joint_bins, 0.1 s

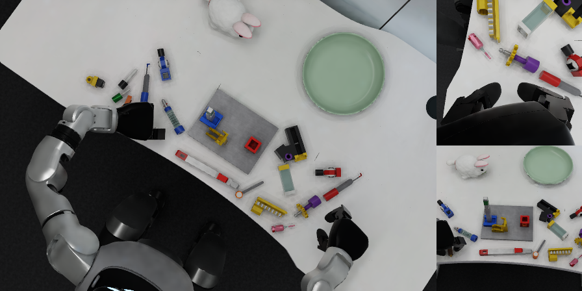R joints -6 -59 8 -1 -18 21 22, 288 -282 69, 1 34 -94, 100 -2 1, 21, tips -10 61 133, -11 91 131, -47 33 64. L joints -31 56 -41 35 66 -54 27, 272 199 19, 0 -1 -100, 27 -96 1, 26, tips 5 65 124, 8 99 131, 44 39 55. Camera 242 -26 1392, 6 4 -100, 50 -87 0

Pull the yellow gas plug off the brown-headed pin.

128 128 128 128 128 128 128 49 128 128 128 128 128 128 128 128 128 128 126 127 131 131 129 131 61 128 128 128 128 128 128 128 128 128
